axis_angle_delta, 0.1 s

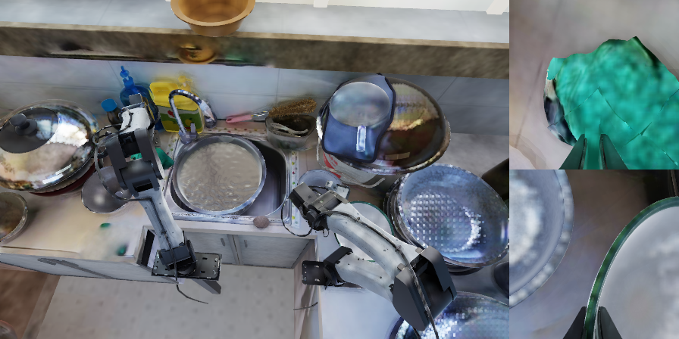R 161 -233 98, 35 -51 -79, -38 -85 37, 7. L 383 455 62, 2 36 -93, 41 -85 -32, 9. Camera -142 9 916, 49 3 -87, 7 -100 0

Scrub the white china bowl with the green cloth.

right position: -0.8 -1.8 -3.7; rotation: -0.96 0.23 -0.12 6.0; gripper: 0.0
left position: -0.6 0.5 -0.9; rotation: 0.37 0.93 -0.10 1.1; gripper: 3.5
